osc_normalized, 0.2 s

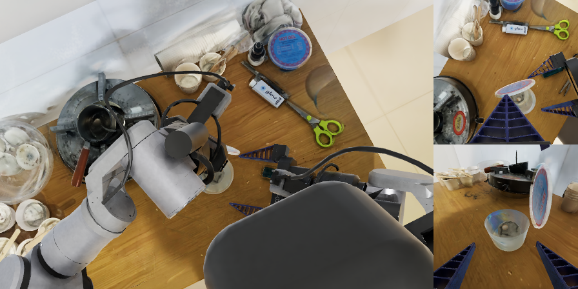R 230 -64 47, 57 75 -34, 79 -61 -2, 95. L 315 -36 160, 20 -36 -91, -86 -51 1, 0. Camera 147 25 1113, 15 -8 -99, -44 -90 0

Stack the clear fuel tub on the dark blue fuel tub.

[0.070, 0.066, -0.058, 0.062, -0.065, 0.025, -0.94, 0.049, -0.068, -0.073, 0.013, 0.001, 0.020, 1.00]
